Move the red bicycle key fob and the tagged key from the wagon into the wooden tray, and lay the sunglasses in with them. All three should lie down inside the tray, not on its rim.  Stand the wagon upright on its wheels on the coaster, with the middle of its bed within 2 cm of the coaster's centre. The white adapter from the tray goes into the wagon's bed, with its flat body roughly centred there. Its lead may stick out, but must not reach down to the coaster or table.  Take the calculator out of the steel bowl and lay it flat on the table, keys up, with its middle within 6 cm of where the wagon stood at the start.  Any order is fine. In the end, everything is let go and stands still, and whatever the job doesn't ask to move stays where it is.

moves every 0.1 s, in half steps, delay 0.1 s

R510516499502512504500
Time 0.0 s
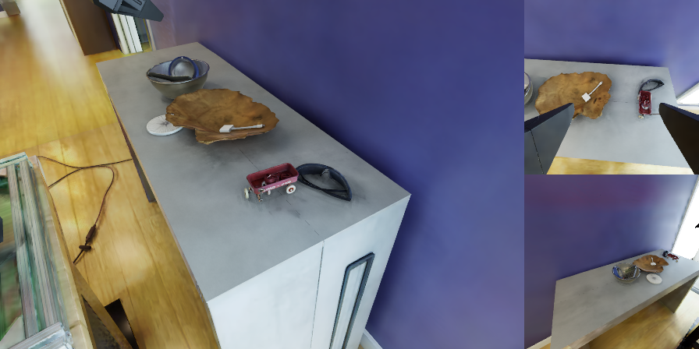C540 R455531383562566542556500417087

R520530497503522510500
R538558494507542520500
R550576493509556525500
R559594491510568531492
R563600490510572533492
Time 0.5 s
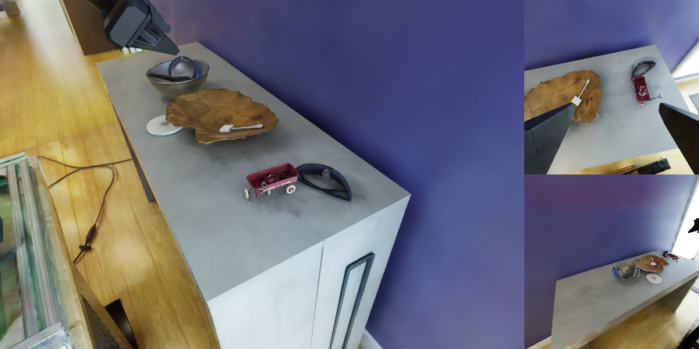C540 R463544382562574525527510404084

R565602490512576533500
R565602490512576533500
R564600494512576533500
R565600492510574533500
R564600494510574533500
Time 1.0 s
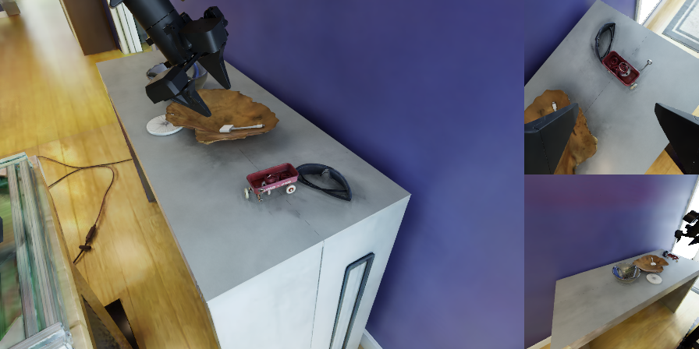C540 R480572380542591493453515413078

R565600492512576533500
R556590495512568529500
R550584495510560527500
R536558498507542520500
R524538497505530514500
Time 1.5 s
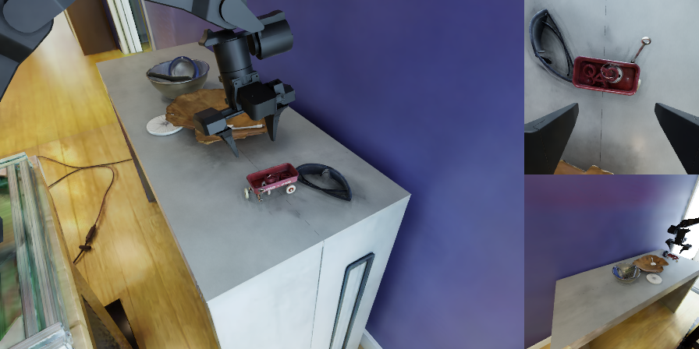C540 R492593378514598484414504450078

R512516501502514506500
R504506500
hold
hold
hold
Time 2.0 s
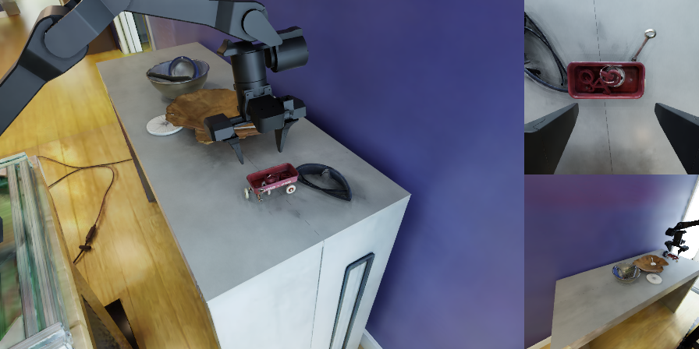C540 R494597378508598484409500458078

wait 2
R503510490508500504500
R505520482516500509500
R508528474521500513500
R508534474523498513500
R505536482516498509500
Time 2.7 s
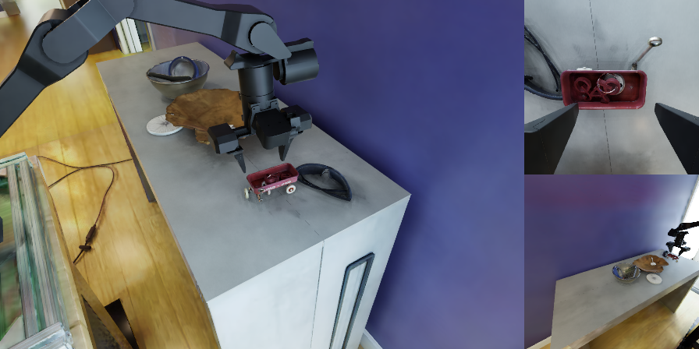C540 R495600374502600495409499458078

R504532492506500502500
R500526500
R500526500
R500516500
R496506498
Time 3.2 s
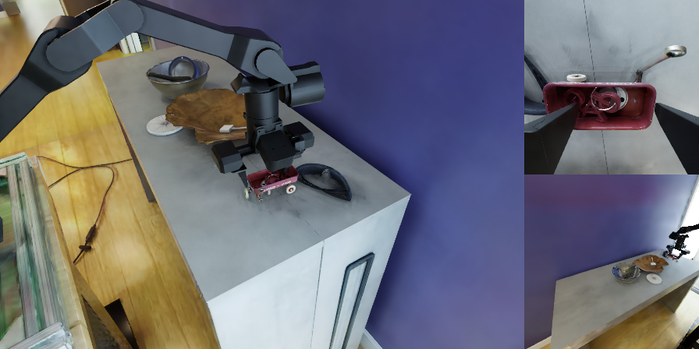C540 R496607373499600500409499458078

R494502498500500502494
R494502498500500502494
R496482498
R498460498
R513466513500500498500
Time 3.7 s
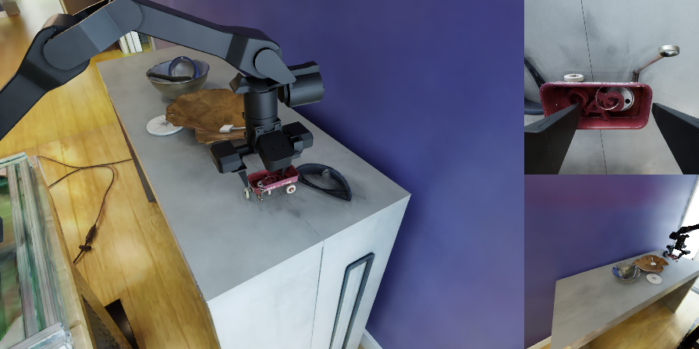C540 R495606373499600500409499458072

R531484526502500494500
R523498517
R508500506
hold
hold
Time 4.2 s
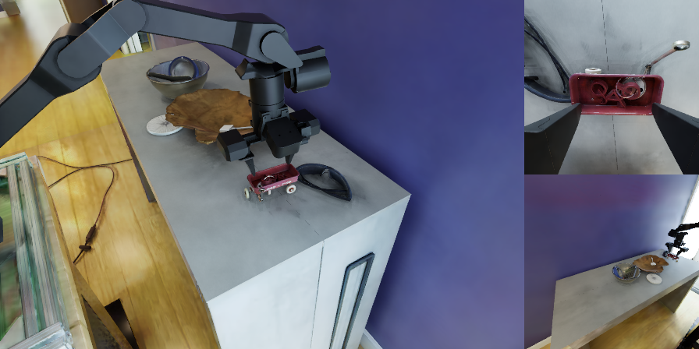C540 R499602376501600500409501458072

hold
hold
R502508492
R505516486
R505522490
R502524496
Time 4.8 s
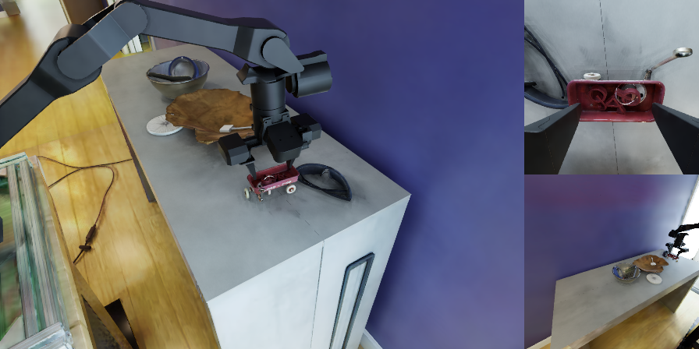C540 R499604374501600500409501458072

R500526500
R500524500
R502514502500498500471
R500510500500498502471
R506508504500500500484
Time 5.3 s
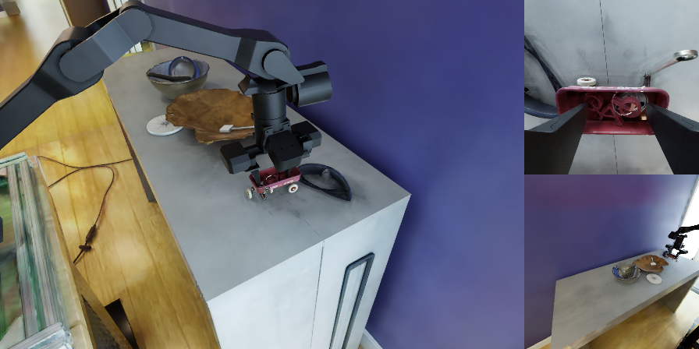C540 R500607374502600501409502458049

R510504507
R510504505
R502506502
R498506500
R498506500
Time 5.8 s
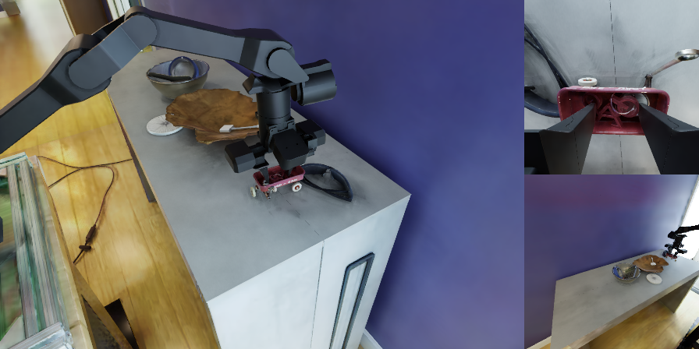C540 R502607375502600501409503458042

R498506500
R498506500
R498504500
R498504500
R498504500
R498506500
R498506500
R498504500
R498504500
R498504500
R492486498
R486470495
R469474488500500502488
R459480484500500498489
R459496484500500498488
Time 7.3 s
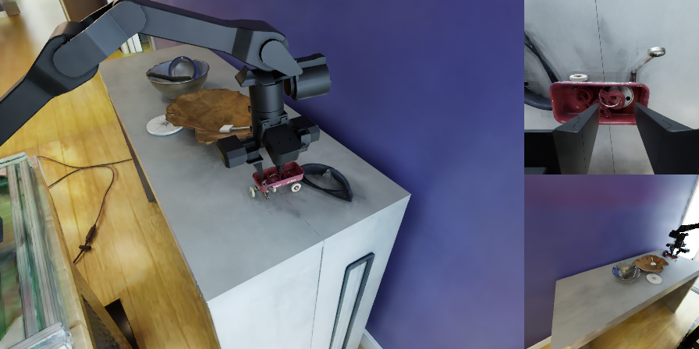C540 R497604373500600500409501458030

R465500488
R480514493500498498494
R492528496500500498507
R500520498500500498476
R500504500500500500478
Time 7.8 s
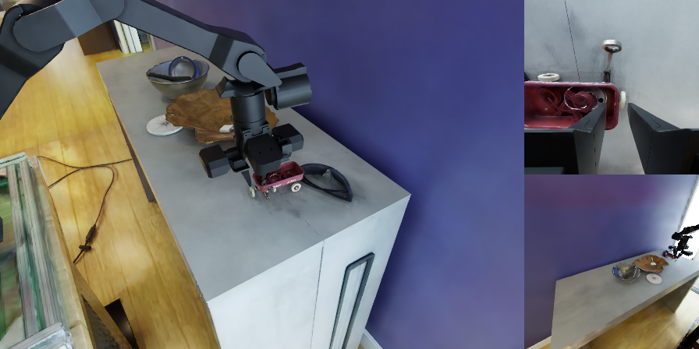C540 R491608371501600500409501458008

R490498495500500500492
R479496491
R469498486
R467496484
R473496484
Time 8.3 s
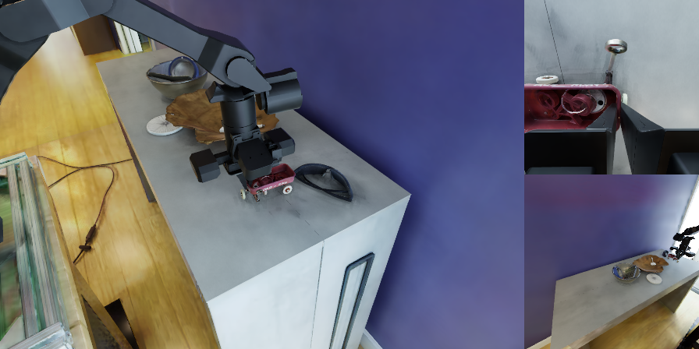C540 R486608369501600500409501458002

R477496489
R486498493502498498515
R496498498502498498515
R504480502500500498513
R506462502
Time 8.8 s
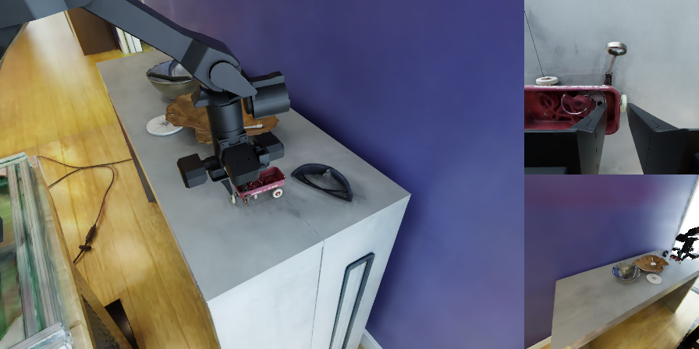C540 R482608367501600500410502457018

R518466509500500500515
R525482514500500502516
R533492518500500502523
R533494520498500502513
R533494520498500502522
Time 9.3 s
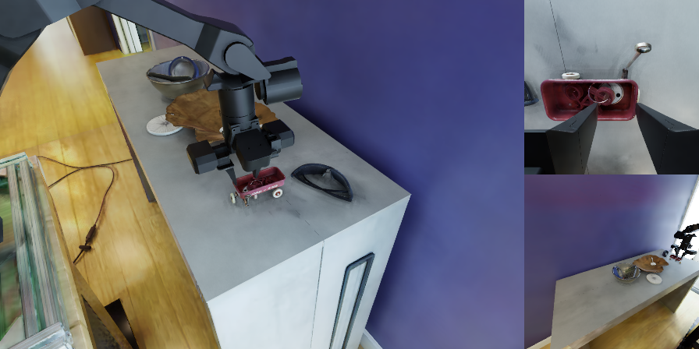C540 R488603370499600500410499457050

R531496518500500502511
R525496514500500502514
R519496511
R510496507
R504496502
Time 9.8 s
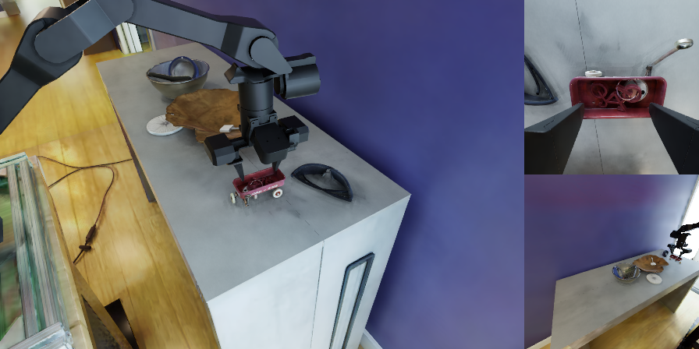C540 R493603373497600499410497457066

hold
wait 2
R504504492
R507510484500496500500
R505516486
R502522496
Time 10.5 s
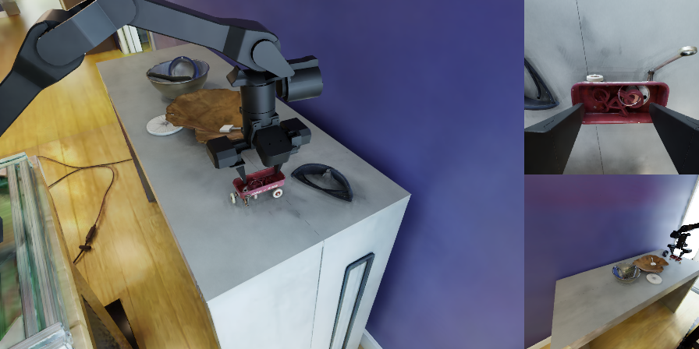C540 R494605371497600499410497456066

R500524500
R500522500
R500512500500500500477
R500504500500500500477
R504502502500500500489
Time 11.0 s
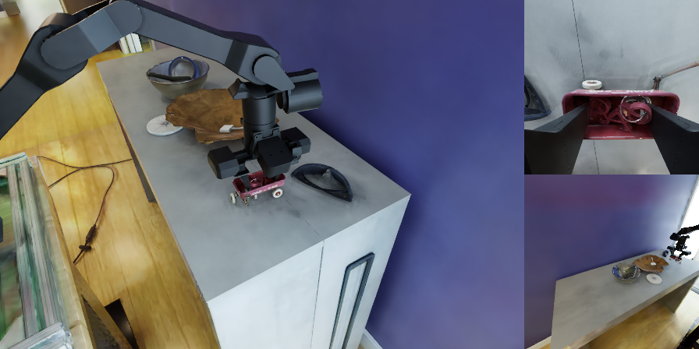C540 R493609371497600499410497456053

R510502505500500500493
R508500504500500500493
R502500502500500500493
hold
hold
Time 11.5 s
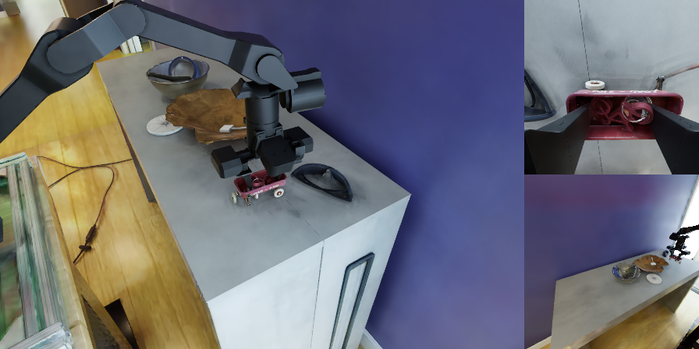C540 R495609371498600499410497456051

R500488500
R500476500
R500462504
R500452506
R490454537502474494490
R480462567505448490490
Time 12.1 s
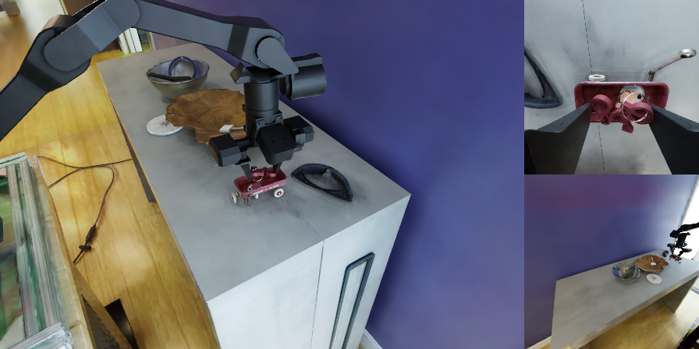C540 R494602373498600499411497454051

R466470604505428488490
R459474624505422486490
R461482618505418484490
R466490604503418482504
R470496598501418480500
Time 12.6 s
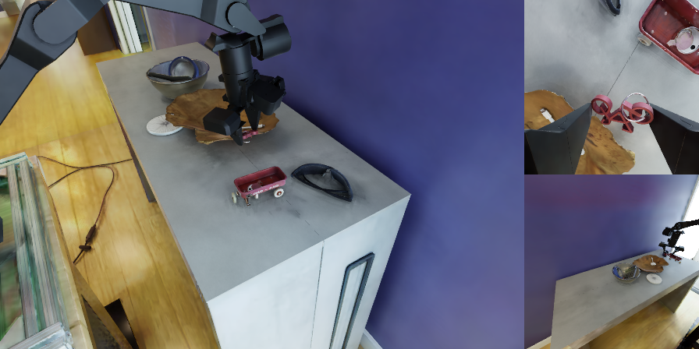C540 R485596398507600506455508411050

R468498606501416478490
R464500608501416478490
R466504602501418478490
R466510606499420478504
R465514612499420478500
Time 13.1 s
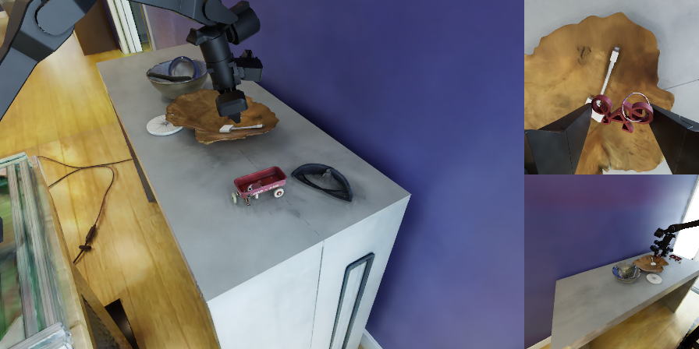C540 R477597423516597516527511405050

R461520614497422476490
R463528612498426474490
R473532583499444480490
R483530555499460486504
R495534524500482494500
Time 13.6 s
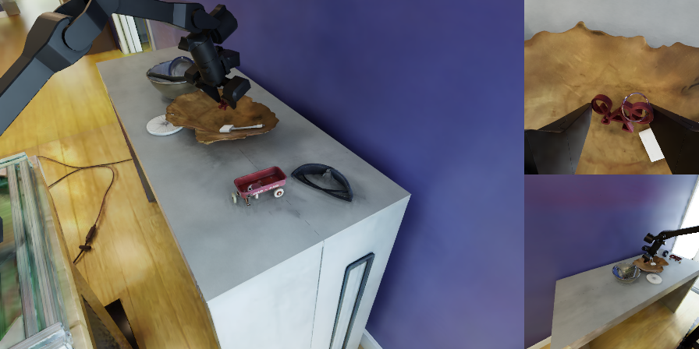C540 R469605448520594527579501439050

R499538510500494496490
R500524502500500498514
R500508500500500500513
R502498500500500500510
R500496502
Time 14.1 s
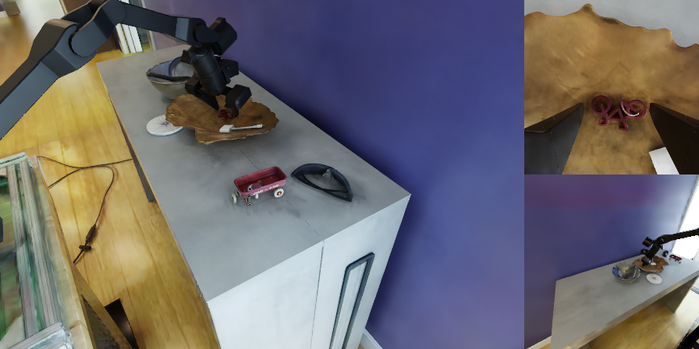C540 R468610449520594528581500441061

hold
hold
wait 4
R500476498
R498454494
R506442464502524508500
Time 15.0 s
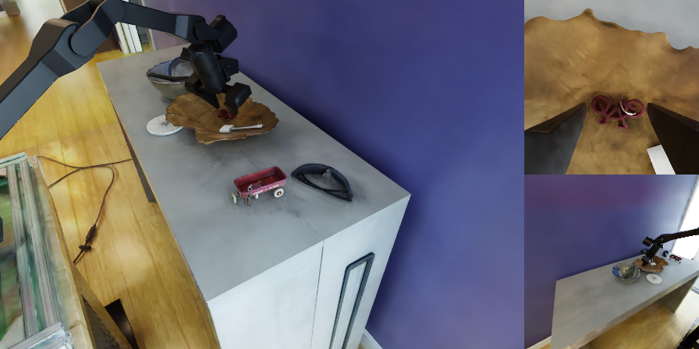C540 R468608449520594527581500441062

R516444437503548516500
R528458397503570524492
R531466380502578526492
R531480386500582526500
R526490401501584522505
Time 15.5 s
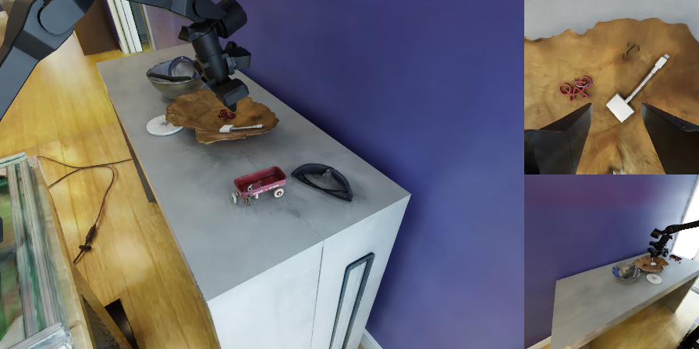C540 R475595426517597518535511407056

R524500405501584522491
R528502399499586520493
R528502397499586522500
R526502401499586520500
R528506397499584518492
